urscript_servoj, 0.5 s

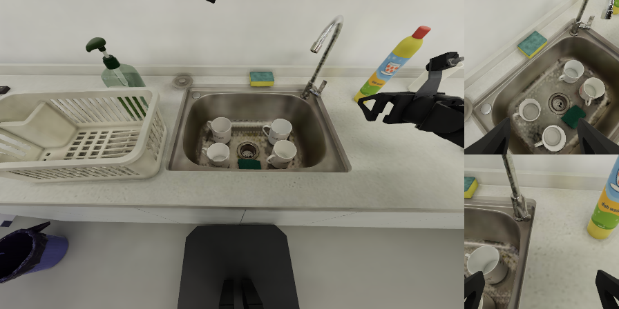R joints -38 81 59 -119 -83 -33 11, 549 -388 135, 88 6 -47, 7 -100 0, 94. L joints 97 -40 -77 107 94 21 -62, 601 74 337, 49 -51 -71, -72 -69 -1, 58. Torso joints 78. Base. Camera 220 24 413, 51 -1 -86, -2 -100 0
servoj([-0.6591, 1.4189, 1.0261, -2.0836, -1.4459, -0.5724, 0.1890]) # right
rq_move(16) # right
servoj([1.6902, -0.7007, -1.3365, 1.8612, 1.6386, 0.3735, -1.0766]) # left
rq_move(108) # left
set_torso([0.078])
set_base([0.000, 0.000, 0.0000])

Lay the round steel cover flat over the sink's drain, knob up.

rq_move(12) # right
rq_move(109) # left
set_base([0.001, -0.025, 0.0000])
